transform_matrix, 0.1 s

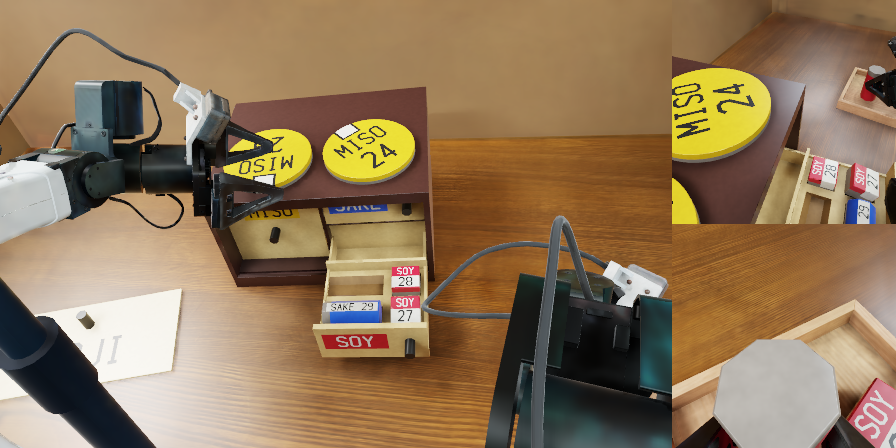R 328 -371 59, 70 -50 -51, -58 -81 0, 34. L 383 52 263, 35 -88 -31, -92 -38 4, 94. Camera -116 -201 700, 66 24 -71, 18 -97 -16
right matrix: 0.421 -0.580 0.698 0.328 -0.295 -0.815 -0.499 -0.371 0.858 0.004 -0.514 0.059; gripper: 0.034
left matrix: 0.153 -0.924 0.351 0.383 -0.272 -0.381 -0.884 0.052 0.950 0.040 -0.309 0.263; gripper: 0.094

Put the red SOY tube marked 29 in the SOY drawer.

right matrix: 0.403 -0.578 0.709 0.333 -0.286 -0.816 -0.503 -0.370 0.869 0.000 -0.494 0.102; gripper: 0.000
left matrix: 0.350 -0.859 0.373 0.381 -0.205 -0.459 -0.865 0.059 0.914 0.227 -0.337 0.266; gripper: 0.095
